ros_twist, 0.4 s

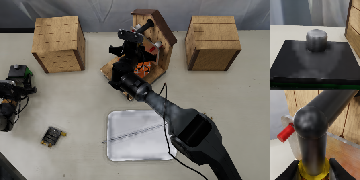R 514 3 193, 86 -21 -47, -23 -97 0, 28. L 475 491 38, 98 1 -20, 1 -100 0, 64. Camera 4 6 852, 45 0 -89, 0 -100 -1

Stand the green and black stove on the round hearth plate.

right_twist: {linear: {x: 0.000, y: 0.002, z: 0.034}, angular: {x: 0.00, y: 0.00, z: 0.00}}
right_gripper: {position: 0.020}
left_twist: {linear: {x: 0.001, y: 0.000, z: 0.000}, angular: {x: 0.00, y: 0.00, z: 0.00}}
left_gripper: {position: 0.056}
